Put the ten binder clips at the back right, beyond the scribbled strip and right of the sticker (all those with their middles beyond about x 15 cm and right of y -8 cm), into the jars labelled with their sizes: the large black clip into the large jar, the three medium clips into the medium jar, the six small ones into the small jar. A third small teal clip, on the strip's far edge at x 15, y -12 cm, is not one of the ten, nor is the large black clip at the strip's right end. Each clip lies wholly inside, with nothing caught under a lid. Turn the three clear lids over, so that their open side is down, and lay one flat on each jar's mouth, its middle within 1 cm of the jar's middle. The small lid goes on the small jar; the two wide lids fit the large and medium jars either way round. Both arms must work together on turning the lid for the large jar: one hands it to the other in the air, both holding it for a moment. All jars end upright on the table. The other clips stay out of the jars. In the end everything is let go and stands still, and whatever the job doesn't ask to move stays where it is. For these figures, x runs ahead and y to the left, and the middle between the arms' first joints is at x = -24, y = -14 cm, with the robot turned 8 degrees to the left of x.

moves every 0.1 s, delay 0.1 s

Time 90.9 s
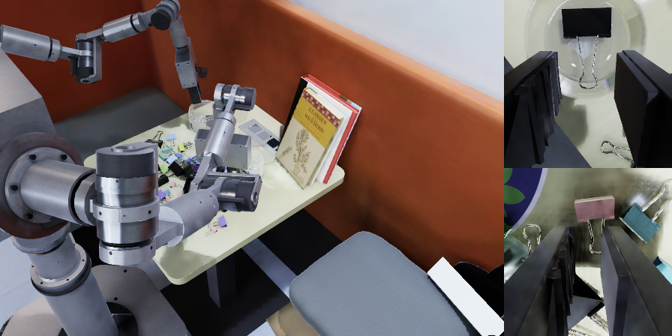C544 R477738482499600500597501477015e472674413 L454713552514599501509500400031e378666553

R500502499500500500491
R500501500500500500491
hold
hold
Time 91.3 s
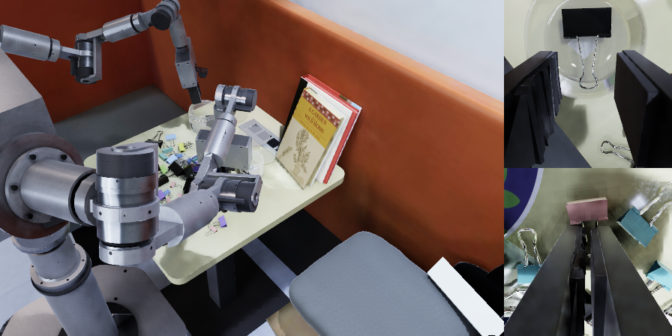C544 R478738483499600501597501476004e473674413 L454713552514599501509500400031e378666553

hold
hold
R500482499
R500463499
R500458502
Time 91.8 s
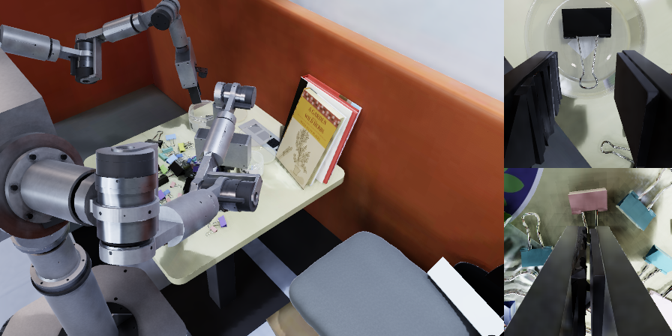C544 R477734481499600499597500477003e473673413 L454713552514599501509500400031e378666553

R501458502
R500476501
R500495502
hold
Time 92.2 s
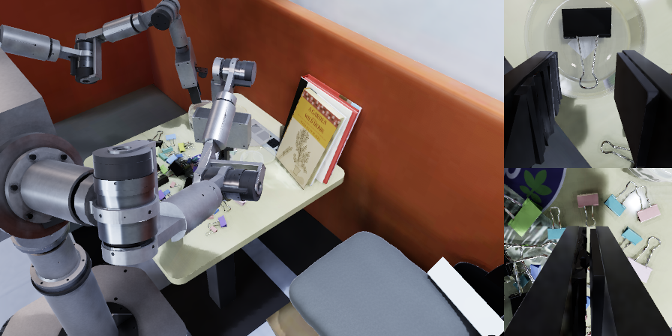C544 R478720482500600500597500477003e475669416 L454713552514599501509500400031e378666553

hold
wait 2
R501510500500496500500e499504497
R502529499500490500500e497510492
R501533497500490500500e497511491
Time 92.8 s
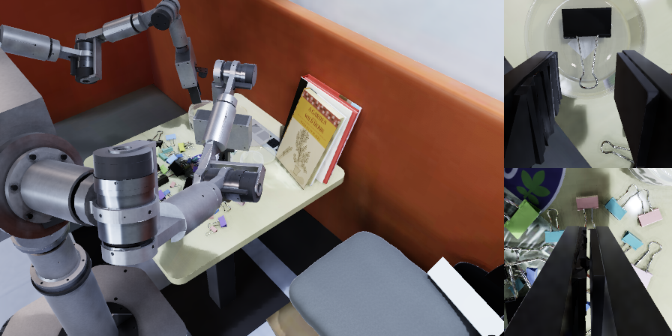C544 R478723483499600501598501481003e474670416 L454713552514599501509500400031e378666553

R500516498500496500500e499506495
R500503499
hold
hold
